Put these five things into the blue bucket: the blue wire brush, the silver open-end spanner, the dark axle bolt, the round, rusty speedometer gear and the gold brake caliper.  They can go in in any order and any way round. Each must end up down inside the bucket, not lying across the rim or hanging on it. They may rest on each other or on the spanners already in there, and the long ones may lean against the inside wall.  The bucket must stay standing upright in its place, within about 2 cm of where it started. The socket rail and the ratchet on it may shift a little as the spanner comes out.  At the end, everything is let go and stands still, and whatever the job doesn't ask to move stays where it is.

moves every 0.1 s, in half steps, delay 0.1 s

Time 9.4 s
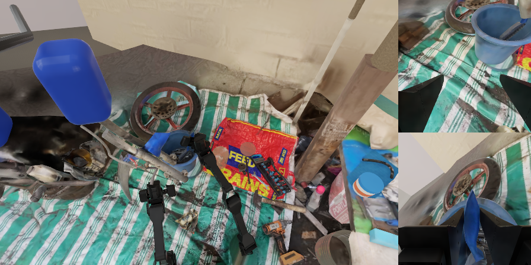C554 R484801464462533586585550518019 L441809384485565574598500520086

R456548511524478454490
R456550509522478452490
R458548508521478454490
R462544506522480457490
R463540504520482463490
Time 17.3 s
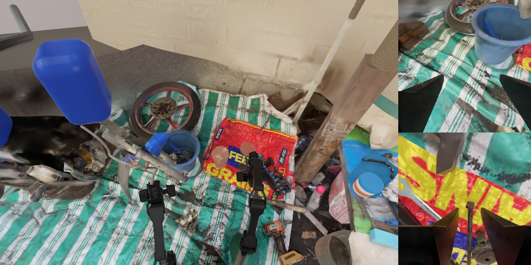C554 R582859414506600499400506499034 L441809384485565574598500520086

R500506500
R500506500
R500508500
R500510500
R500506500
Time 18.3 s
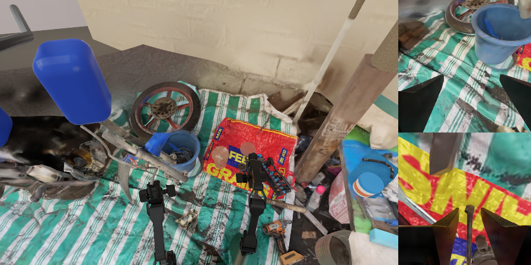C554 R581862414506600499400506499034 L441809384485565574598500520086

R500506500
R502506501
R502510501
R500510500
R500506500
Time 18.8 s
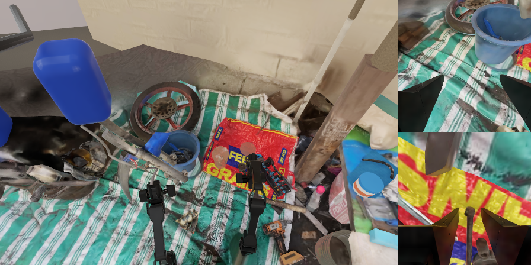C554 R581864414506600499400506499034 L441809384485565574598500520086

R500506500
R500508500
R500500500
R500500500
R500500500
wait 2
R500498500
R500496500
R500496500500500500466
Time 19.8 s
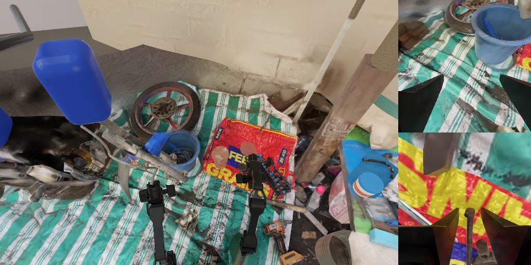C554 R581865414506600499400506499034 L441809384485565574598500520086

R499496502502500501466
R500500500500500500481
R502498501501500498487
R502498501501500498487
R500498500500500500487
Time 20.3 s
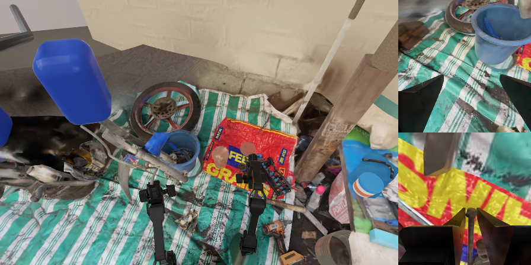C554 R581864414506600499400506499014 L441809384485565574598500520086

R501480503508498498490
R497462505515494496490
R485440514524490492490
R477426523530486491490
R462420535533484491490
R453422541534482492490
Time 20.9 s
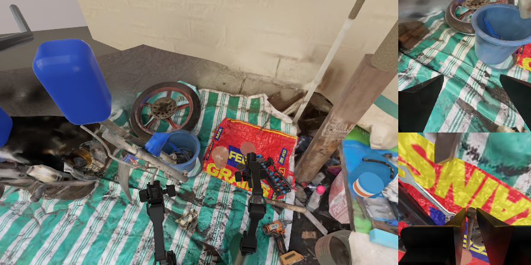C554 R578852418510598517401512493013 L441809384485565574598500520086

R441426545534482492490
R433428549533482491490
R426430552533480491490
R425430551532480492490
R420432550530478491490
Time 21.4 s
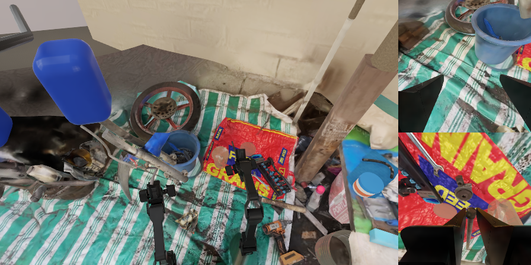C554 R562835430511588546404522481013 L441809384485565574598500520086

R419434549530478491490
R419436549530478491490
R417436548529480493490
R418434546528480490490
R418432546528480490490
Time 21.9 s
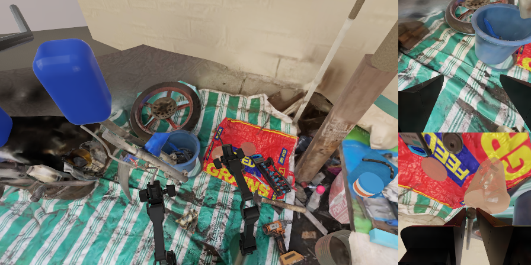C554 R542819442506573568411535471013 L441809384485565574598500520086

R417432545528480490490
R417434545528480490490
R416434542528480490490
R416434542531482490490
R418436539530484491490
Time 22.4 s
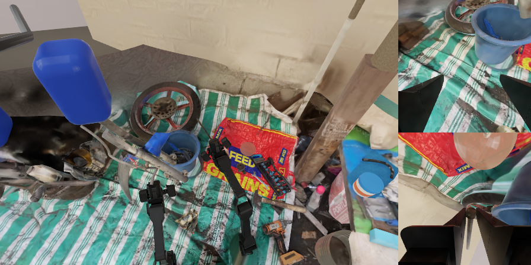C554 R520803454497554584421550465013 L441809384485565574598500520086

R422438537528484490490
R436452527523486491490
R456464519518490495490
R479484510512480453490
R495494504513470410490
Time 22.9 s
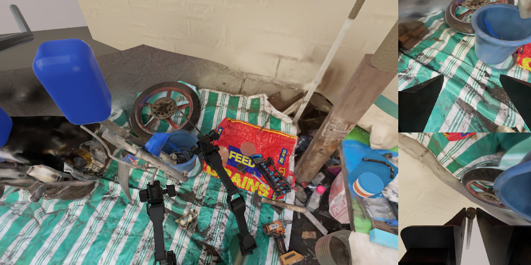C554 R504792461489537592431564466013 L441809384485565574598500520086

R500498500515464389490
R502500501513464391490
R500500500512464390490
R502498501513462388490
R500500500508478435490
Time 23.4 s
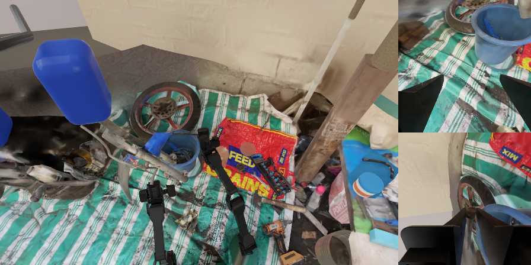C554 R504792462490536593511593465013 L441809384485565574598500520086

R498500499503492478490
hold
R502498501502500501490
R502498501500500500490
R500498500500500500490
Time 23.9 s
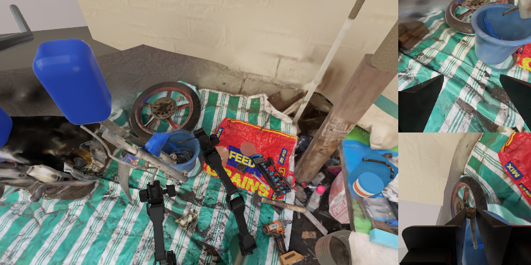C554 R504792462489535593541587472011 L441809384485565574598500520086

hold
hold
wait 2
R498500499
R492504502502496494490
R485512504502490487490
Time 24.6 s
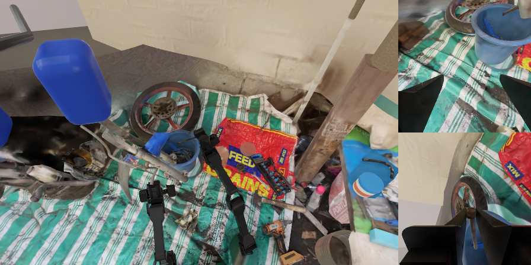C554 R504792462489535593541587472011 L441809384485565574598500520086

R478516507502484479490
R470524509502480472490
R463524509505476467490
R458526508507474464490
R454532508510470461490
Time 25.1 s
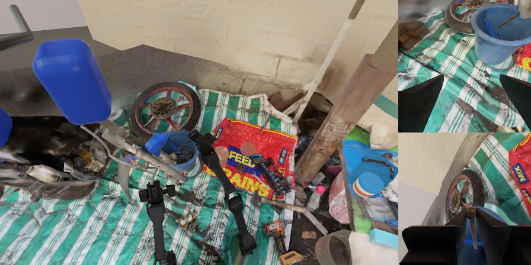C554 R497796463482536592562576483011 L441809384485565574598500520086

R449536507510468456490
R449536507513466456490
R448536506514466454490
R446538505516466455490
R447536503519466455490
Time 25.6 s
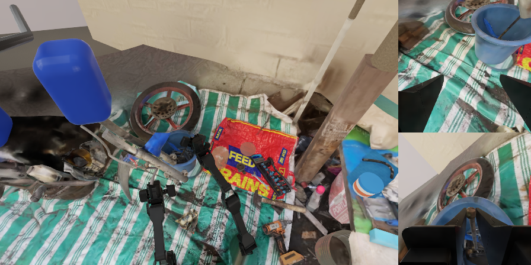C554 R485805465468536588587548512011 L441809384485565574598500520086

R450536500519466457490
R452534499520466460490
R455536499519468462490
R460532499519472465490
R465530498518476469490
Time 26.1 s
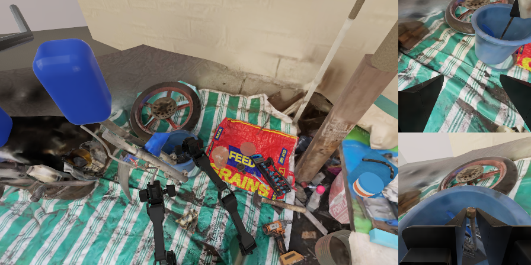C554 R472813464453535581588514545011 L441809384485565574598500520086

R474528499516480472490
R482526502513484477490
R486520503511488483490
R495512504507494490490
R502508504
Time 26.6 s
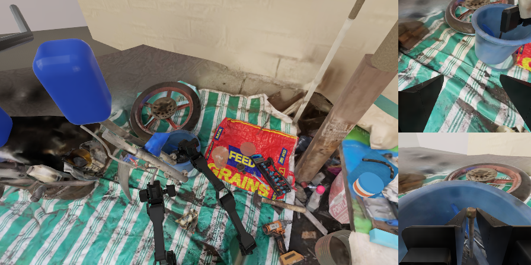C554 R466818463446534577580492560011 L441809384485565574598500520086

R505506503
R503504502
R505506503
R505504503
R502504504
R503504502
hold
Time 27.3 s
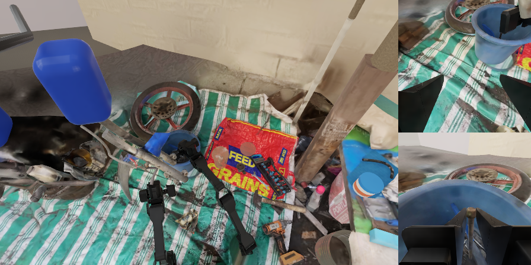C554 R466818463446534577579491560011 L441809384485565574598500520086

R502504501
hold
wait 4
R498502499500500500525
R498502499500500500525
R502500501500500500522
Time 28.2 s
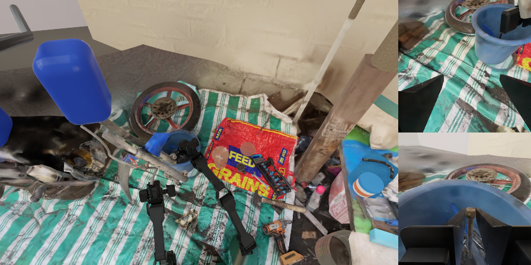C554 R467819464447534577580490559024 L441809384485565574598500520086

R493498496
R493494496
R497496498
hold
R512482489499500497500
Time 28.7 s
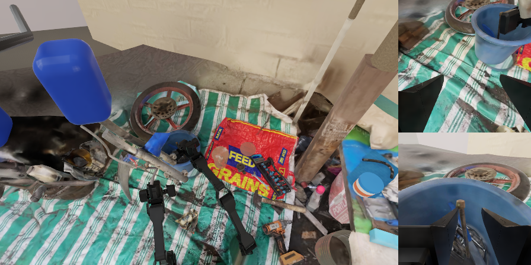C554 R467819464447535577580490559036 L441809384485565574598500520086

R525472481496500495500
R548458472494500491500
R566450467495500489500
R578446466495502487500
R580444467495502489500
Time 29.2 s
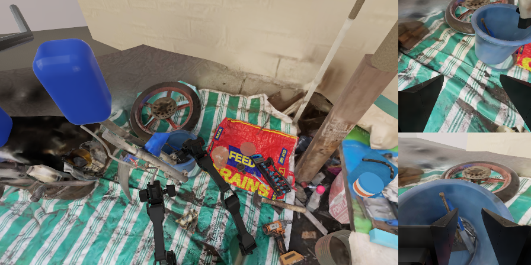C554 R477810458450540576579487559036 L441809384485565574598500520086

R581442466495504489494
R580444464495504489494
R581444463495504489500
R579442462495504489500
R575446464496504492500
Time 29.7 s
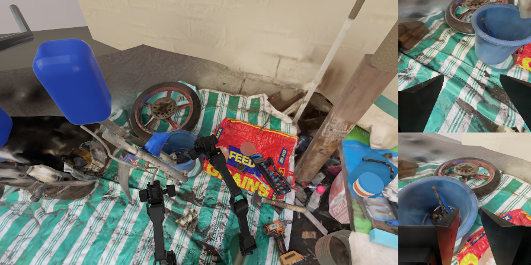C554 R498794450456548576580482557031 L441809384485565574598500520086

R571446463497504493500
R555458472499502494500
R539470481499502494500
R518486491
R505494496
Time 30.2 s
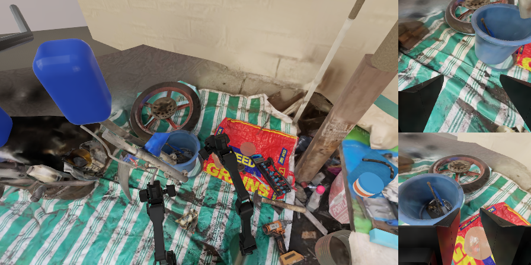C554 R512784444461551576581479555030 L441809384485565574598500520086

hold
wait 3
R516522508496502495500
R568574529485508480500
R637644547465516462500
R699698541447520450500
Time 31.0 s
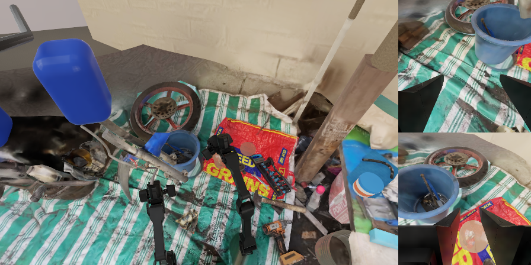C554 R521792446468559574580476555030 L441809384485565574598500520086

R741726508434520448500
R653640492455510470500
R651632462451506476500
R680652426437506479500
R705670392427506482500
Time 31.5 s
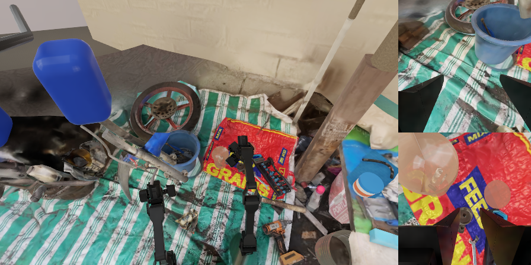C554 R566834444498592540578477558030 L441809384485565574598500520086

R654630394438504492500
R581568429464500500500
R532526471486500500500
R504506493
hold
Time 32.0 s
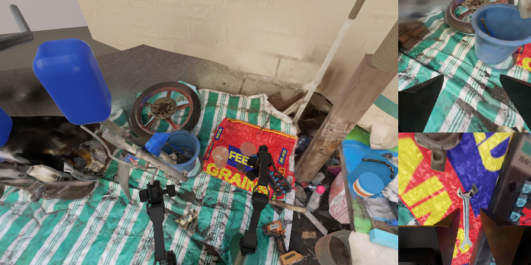C554 R594856427504600504578494562030 L441809384485565574598500520086

hold
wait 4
R500502500
R499508502
R498508499
R498508499
